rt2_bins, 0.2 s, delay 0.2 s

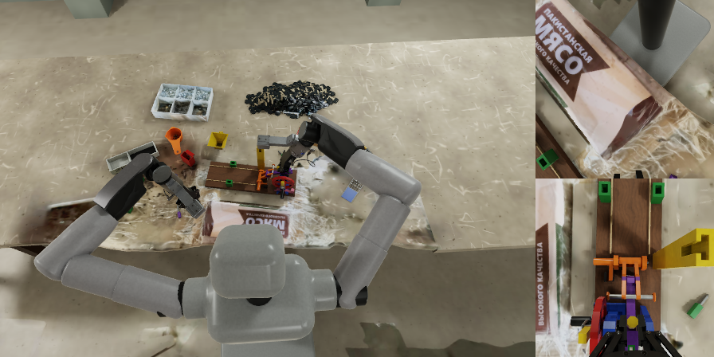R 484 -88 114, 6 36 -93, 99 -17 0, 12. L 352 230 115, 0 -24 -97, -65 74 -18, 18. Camera -122 -22 1145, 48 -1 -88, -5 -100 -1

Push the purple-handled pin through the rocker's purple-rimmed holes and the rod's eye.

0 128 128 128 128 128 128 255 127 154 115 140 124 92 155
